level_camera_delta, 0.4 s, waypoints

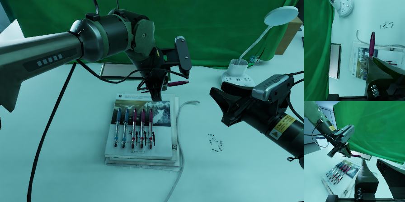R 178 302 324, -57 10 81, 82 6 57, 35. L 43 344 383, 33 87 36, 10 34 -93, 8. Camera 518, 3 73 68, 100 -4 0

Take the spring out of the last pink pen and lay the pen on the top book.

R544509493491513495501 L504517484483447492492
